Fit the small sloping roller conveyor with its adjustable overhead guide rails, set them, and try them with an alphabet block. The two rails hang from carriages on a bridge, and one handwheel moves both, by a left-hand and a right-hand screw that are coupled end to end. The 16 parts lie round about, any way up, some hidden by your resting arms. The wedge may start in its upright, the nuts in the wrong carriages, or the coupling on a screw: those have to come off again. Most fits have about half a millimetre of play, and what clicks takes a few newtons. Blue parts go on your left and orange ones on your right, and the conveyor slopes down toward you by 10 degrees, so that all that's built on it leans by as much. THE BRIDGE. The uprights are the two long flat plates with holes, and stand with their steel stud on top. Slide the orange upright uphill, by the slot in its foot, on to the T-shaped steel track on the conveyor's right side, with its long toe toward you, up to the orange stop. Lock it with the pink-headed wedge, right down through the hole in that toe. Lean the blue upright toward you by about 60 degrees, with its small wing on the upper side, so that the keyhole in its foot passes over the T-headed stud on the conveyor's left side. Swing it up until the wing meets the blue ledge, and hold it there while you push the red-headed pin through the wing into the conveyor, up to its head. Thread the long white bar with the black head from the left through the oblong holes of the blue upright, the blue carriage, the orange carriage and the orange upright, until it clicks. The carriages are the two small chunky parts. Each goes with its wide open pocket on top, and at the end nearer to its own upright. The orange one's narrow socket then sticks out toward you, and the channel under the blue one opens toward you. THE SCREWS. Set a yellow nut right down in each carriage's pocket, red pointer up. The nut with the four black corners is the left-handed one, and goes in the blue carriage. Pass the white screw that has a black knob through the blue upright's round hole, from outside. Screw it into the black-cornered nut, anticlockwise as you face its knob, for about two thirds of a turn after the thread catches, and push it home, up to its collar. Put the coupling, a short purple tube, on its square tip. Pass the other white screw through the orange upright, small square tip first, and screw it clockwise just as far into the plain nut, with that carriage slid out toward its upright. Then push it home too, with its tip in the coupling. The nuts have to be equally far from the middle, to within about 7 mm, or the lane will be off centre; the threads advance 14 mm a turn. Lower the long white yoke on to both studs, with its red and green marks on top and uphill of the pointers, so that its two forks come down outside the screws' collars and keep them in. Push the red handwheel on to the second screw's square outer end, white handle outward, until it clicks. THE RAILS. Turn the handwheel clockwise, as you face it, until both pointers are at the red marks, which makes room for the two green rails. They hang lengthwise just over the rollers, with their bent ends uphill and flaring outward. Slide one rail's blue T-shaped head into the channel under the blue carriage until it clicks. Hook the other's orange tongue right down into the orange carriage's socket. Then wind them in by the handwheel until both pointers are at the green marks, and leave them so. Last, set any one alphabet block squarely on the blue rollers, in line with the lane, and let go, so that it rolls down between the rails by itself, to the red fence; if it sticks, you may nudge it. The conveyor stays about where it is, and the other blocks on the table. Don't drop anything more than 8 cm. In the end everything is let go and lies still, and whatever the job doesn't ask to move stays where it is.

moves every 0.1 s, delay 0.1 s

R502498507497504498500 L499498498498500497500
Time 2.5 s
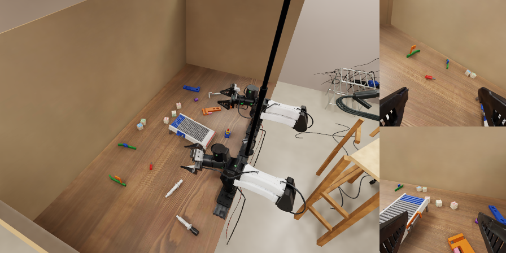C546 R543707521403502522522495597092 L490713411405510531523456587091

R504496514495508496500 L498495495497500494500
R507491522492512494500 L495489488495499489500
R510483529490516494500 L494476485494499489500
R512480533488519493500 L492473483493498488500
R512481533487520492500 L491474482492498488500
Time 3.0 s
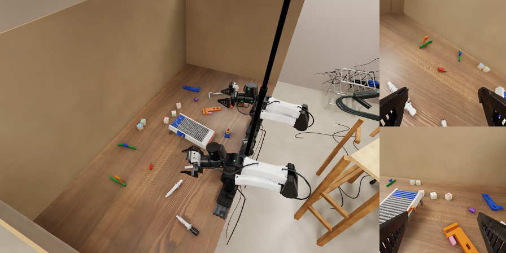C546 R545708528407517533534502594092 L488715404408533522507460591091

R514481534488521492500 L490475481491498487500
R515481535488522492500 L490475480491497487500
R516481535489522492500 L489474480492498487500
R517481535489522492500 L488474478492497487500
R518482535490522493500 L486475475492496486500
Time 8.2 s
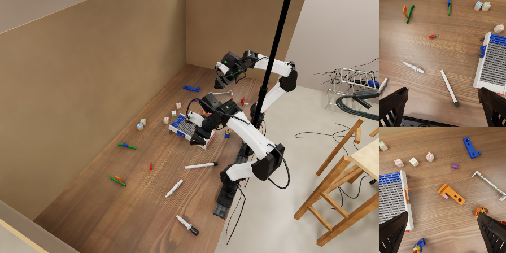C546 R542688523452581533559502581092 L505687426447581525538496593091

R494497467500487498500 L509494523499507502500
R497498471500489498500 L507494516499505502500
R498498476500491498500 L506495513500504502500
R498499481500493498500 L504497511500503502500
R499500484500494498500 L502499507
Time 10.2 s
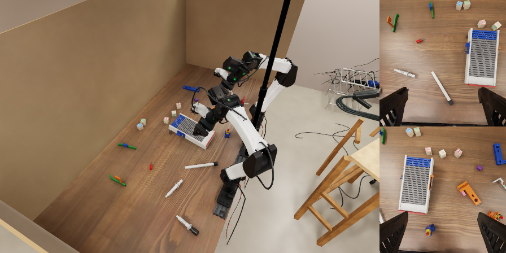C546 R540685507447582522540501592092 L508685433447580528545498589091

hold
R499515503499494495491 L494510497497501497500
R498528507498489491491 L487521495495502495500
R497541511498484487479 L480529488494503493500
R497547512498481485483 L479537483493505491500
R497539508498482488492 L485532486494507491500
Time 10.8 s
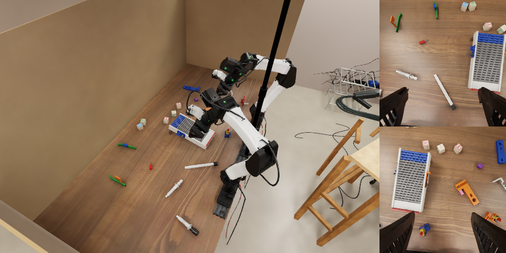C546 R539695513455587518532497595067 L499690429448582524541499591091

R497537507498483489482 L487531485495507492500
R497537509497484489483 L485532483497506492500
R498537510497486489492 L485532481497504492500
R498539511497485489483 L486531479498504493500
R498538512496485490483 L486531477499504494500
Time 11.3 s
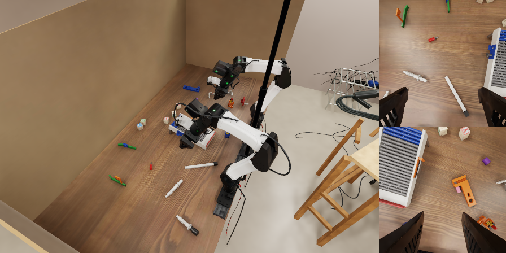C546 R537707520466593513518493598037 L489698420450584520538501592091

R500537512496486490492 L489530477500504494500
R500538513496486489487 L491530475500504494500
R500540514497486489487 L491530474501503495500
R501539514497487490494 L493529475502503495500
R502540515496486489500 L496523479502502496500
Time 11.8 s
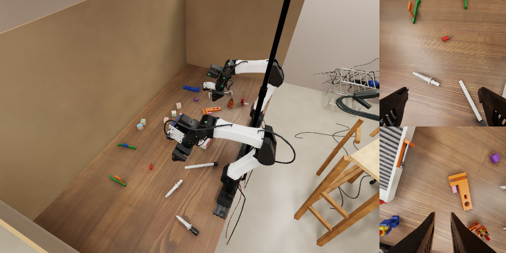C546 R536720527479597509505492600021 L482706406451585517534500594091

R501541516495486489500 L497518482502501497500
R499542516495486489500 L498515483502500498500
R497540516495487490500 L501514490502501497500
R495535515496488492500 L505513498502503496500
R493529514497490494500 L506512503502503496500
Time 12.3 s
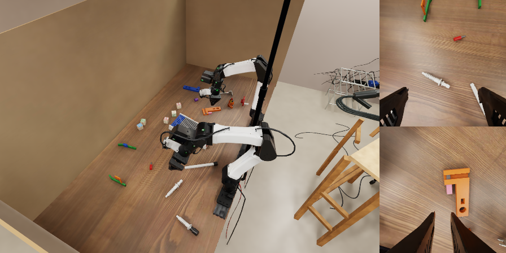C546 R536735534494600504491496600021 L480707401449585516531501595091

R491520513498492497500 L506511502502503497500
R493516510499495499500 L506511502502502497500
R496514508499497500500 L506511502502502496500
R499513506498498499500 L504507502502502497500
R502513505 L503504501
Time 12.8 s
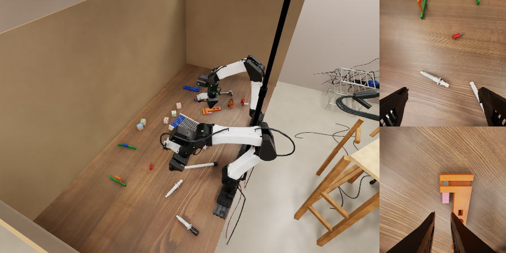C546 R534743537498600502484498599021 L480709401451585518533499594091

R502513504 L503504501
R502512503 L502503501
R504514502498500498500
R507517501497500497500
R507515501497500497500
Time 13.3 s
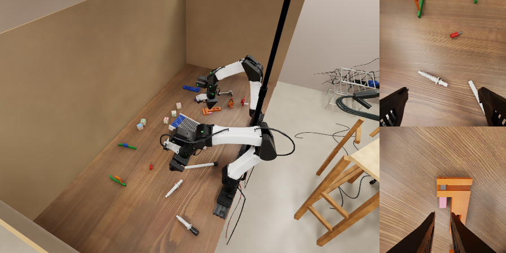C546 R533745538498600502483498599021 L481710402452586519534498594091

R507511501
R507509500
R507508500
R507508500
R507508500
R506507499
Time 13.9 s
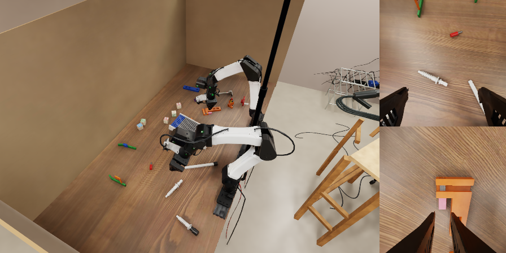C546 R533747538499600502484498599021 L481710401452586519534498594091

R504505498
R502502499
hold
hold
hold
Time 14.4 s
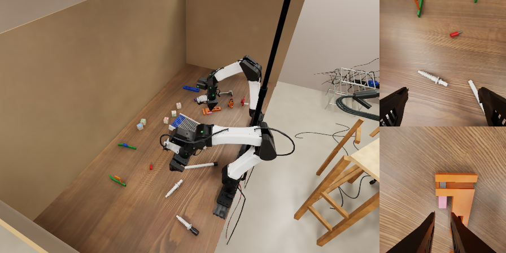C546 R535748538501600501483499599021 L481710401452586519534498594091

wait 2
R499508498
R500514498499501500500
R502517498
R502515498
R501512499
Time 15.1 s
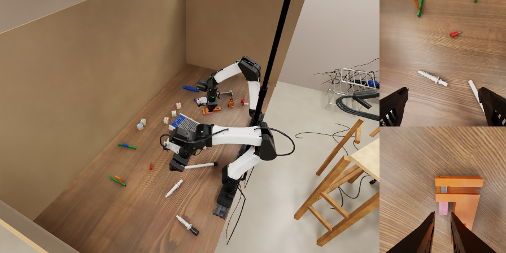C546 R535753538500600500483500599021 L481710401452586519534498594091

R500510499499501500500
R501509499
R501509499
R501509500
R500507500
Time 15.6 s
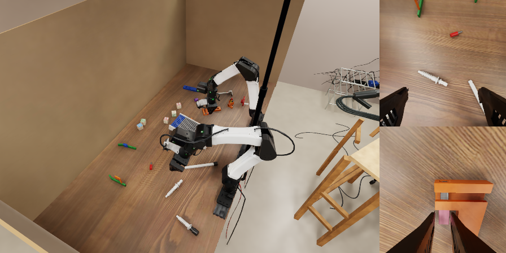C546 R534757538500600500484500599021 L481710401452586519534498594091

R501504500
hold
hold
hold
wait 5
R500500500500500499479
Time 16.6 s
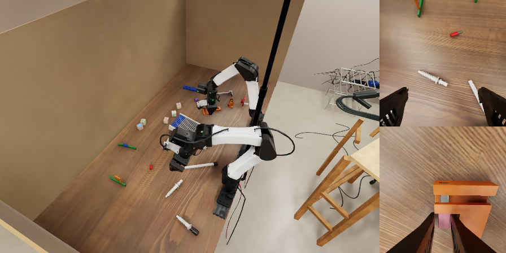C546 R535757538500600499484501599021 L481710401452586519534498594091

R500500500500500499479
R500500500500500499488
R500500500500500499488
R499500501501500500488
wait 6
R502497502501499501490
R504494503501499502490
R509495503
R514495504
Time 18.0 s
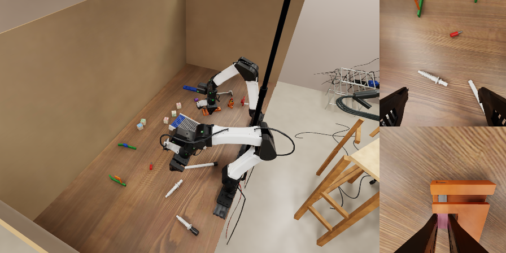C546 R535758538500600499484501599013 L481710401452586519534498594091

R518495505
R518495504
R514495503501498502490
R512495503501498502490
R511495503502499502490
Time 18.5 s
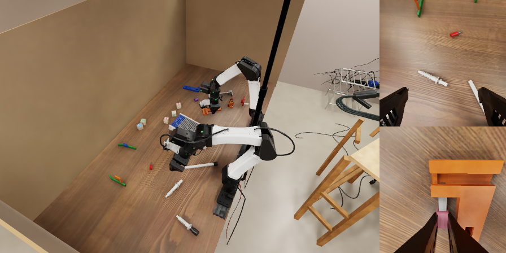C546 R540758539500600499485501599013 L481710401452586519534498594091

R511494503
R510494502
R508497501501499501490
R506500500500499501490
R506500500
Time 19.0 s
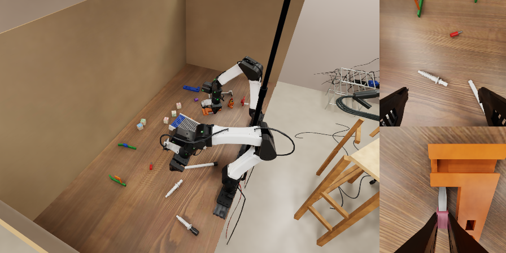C546 R542758539500600499485501599013 L481710401452586519534498594091

R506500500
R506500500
R506500500
R506500500
R506500500
R506500500
R506500500
R506500500
R507497502
R508494503501499503490
R509497503500500502490
R508500501500500500490
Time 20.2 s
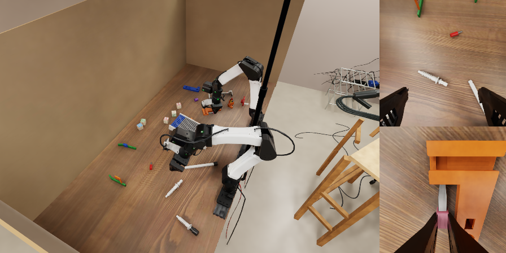C546 R544758540499600499485501599013 L481710401452586519534498594091

R505500499
R505500498
R505500498
R505500498
R505500498
R505500498
R505500498
R504500499
R503500499
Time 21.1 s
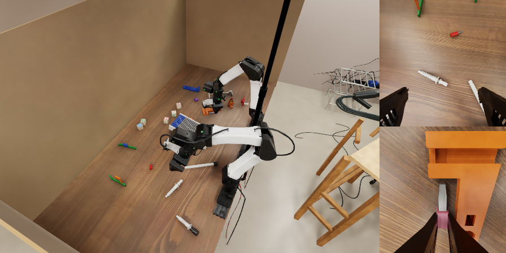C546 R545758540499600499485500599013 L481710401452586519534498594091

hold
hold
hold
hold
R495483502501500502490
R490466503503500504490
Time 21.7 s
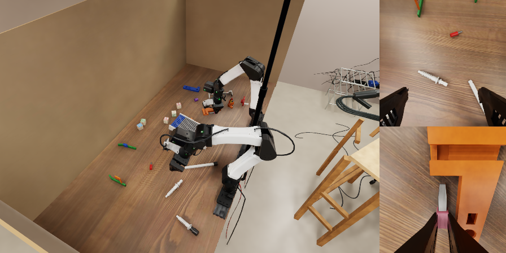C546 R546757540500600499485501599013 L481710401452586519534498594091

R490462492503503504490
R486462483505506504490
R489470477505508502490
R492486476504508501490
R496497480504507501490
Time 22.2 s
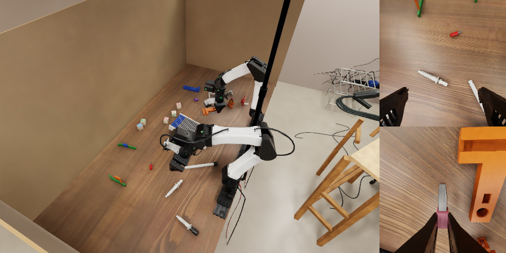C546 R547748531503600499488502599013 L481710401452586519534498594091

R502505481503505500490
R500509488503504500490
R495508496503503501490
R493507499503502501490
R494508499
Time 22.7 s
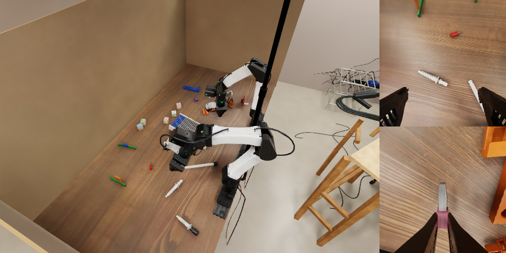C546 R550753526505600499493501600013 L481710401452586519534498594091

R495509498
R495507499
R495507500
R494507500
R494507500
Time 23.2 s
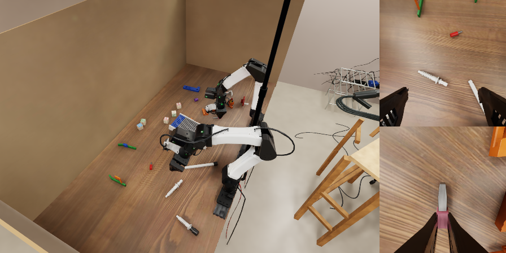C546 R551757525506600499493501600013 L481710401452586519534498594091

R494504500
R493501500
R494501500
R494501500
R494501500
R494501500
R494501500
R494501500
R494501500
